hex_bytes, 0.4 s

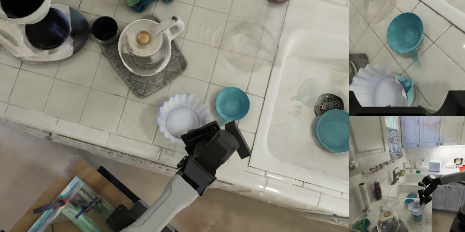R 53 1157 149, 13 81 57, 48 45 -76, 46. Camera 1252, 0 98 18, 100 0 0

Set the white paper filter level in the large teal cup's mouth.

8DD84D5907FB7F980461D
